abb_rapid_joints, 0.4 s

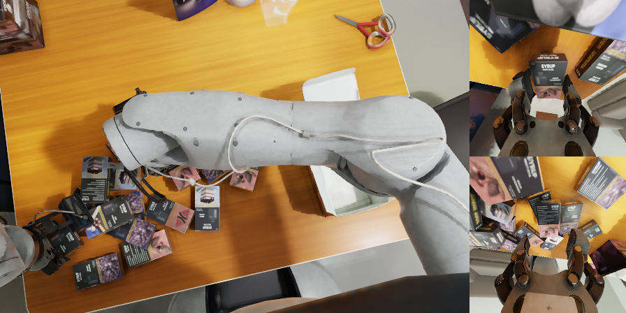R joints -2 -98 -10 -65 8 56 71, 371 108 100, 0 0 -100, 32 -95 0, 76. L joints 6 -9 27 -112 39 -23 -47, 255 393 21, 0 0 -100, -92 -39 0, 55. Camera 220 19 881, 17 -3 -98, -20 -98 0
T_ROB_R: MoveAbsJ [-2.3,-97.7,-10.0,-65.2,8.4,55.5,71.0], vmax, fine, tool0;
T_ROB_R: g_MoveTo 75.6;
T_ROB_L: MoveAbsJ [5.8,-8.6,27.0,-111.7,39.5,-23.4,-47.3], vmax, fine, tool0;
T_ROB_L: g_MoveTo 55.4;

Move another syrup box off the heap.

T_ROB_R: MoveAbsJ [-7.9,-99.0,-11.3,-60.4,7.5,52.7,66.8], vmax, fine, tool0;
T_ROB_R: g_MoveTo 75.1;
T_ROB_L: MoveAbsJ [4.0,-6.3,25.8,-114.0,37.9,-25.3,-50.0], vmax, fine, tool0;
T_ROB_L: g_MoveTo 71.9;
